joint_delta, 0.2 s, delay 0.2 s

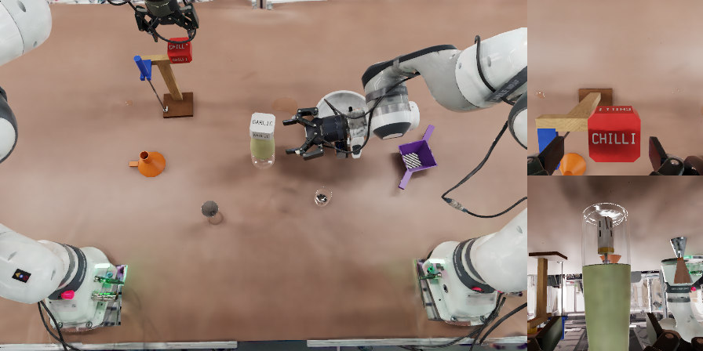R joints 18 21 15 -137 112 118 18, 351 -51 150, -6 97 -23, -100 -6 1, 85. L joints -24 17 -3 -95 1 113 -30, 582 245 290, 0 1 -100, 5 -100 -1, 85. Camera -82 9 1055, 33 0 -94, -1 -100 -1

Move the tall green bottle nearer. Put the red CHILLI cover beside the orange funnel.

R509514507511532509482500 L498501498494493513491500
